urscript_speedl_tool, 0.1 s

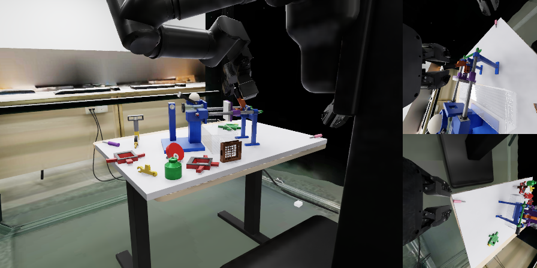R 544 252 1084, -55 83 -8, -34 -13 93, 27. L 133 105 1006, 11 57 82, -95 31 -9, 26. Camera 313, 0 26 96, 100 0 0

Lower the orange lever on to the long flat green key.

speedl(in_tool([0.000, 0.000, 0.000, 0.00, 0.00, 0.00]), a=5) # right
rq_move(167) # right
speedl(in_tool([0.003, 0.000, 0.025, 0.00, 0.00, 0.00]), a=5) # left
rq_move(172) # left
